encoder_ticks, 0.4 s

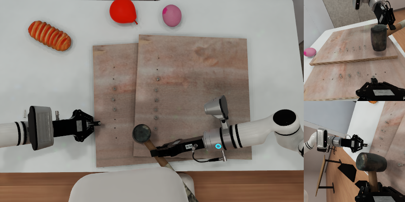R joints 20 88 36 64 -41 59 -53, 179 -49 103, -15 88 -45, 32 -39 -86, 24. L joints -10 -87 134 64 47 48 -49, 264 121 57, 19 -79 -58, -97 -7 -21, 1. Camera 144 -11 881, 22 -3 -98, -2 -100 3
2279,3051,2455,2776,1581,2721,1444,24,1929,1055,3575,2771,2578,2591,1493,1

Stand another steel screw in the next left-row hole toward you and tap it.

2279,3051,2455,2776,1581,2721,1444,0,1886,962,3568,2581,2504,2692,1453,0
